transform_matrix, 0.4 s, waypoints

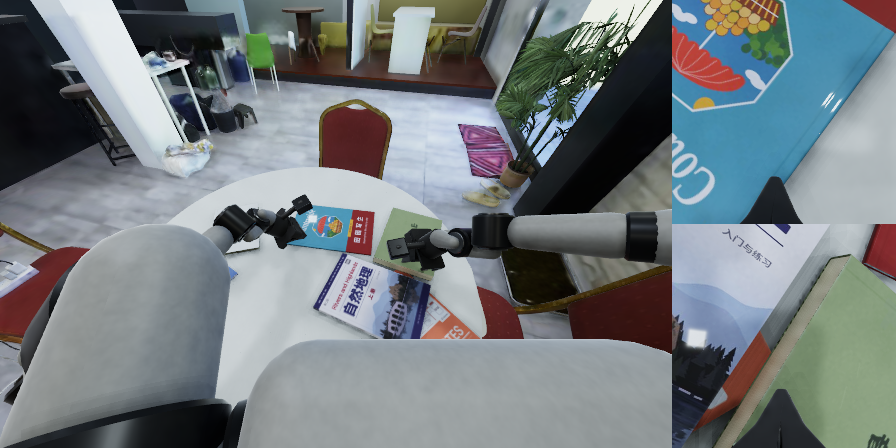R 434 -124 62, 23 35 -91, 94 16 30, 0. L 526 162 58, 33 -55 -77, -88 -47 -5, 0. Base. Camera 64 60 590, 69 0 -72, 0 -100 0
right matrix: -0.252 0.940 0.231 0.434 0.924 0.163 0.347 -0.124 0.288 0.300 -0.909 0.062; gripper: 0.000
left matrix: 0.332 -0.883 0.331 0.526 -0.696 -0.466 -0.545 0.162 0.636 -0.049 -0.770 0.058; gripper: 0.000
base: 0.000 0.000 0.000

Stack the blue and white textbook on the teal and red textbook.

right matrix: 0.160 0.968 0.193 0.343 0.904 -0.223 0.365 -0.155 0.397 0.116 -0.911 0.062
left matrix: -0.062 -0.976 0.210 0.458 -0.842 -0.062 -0.536 0.123 0.536 -0.210 -0.818 0.058
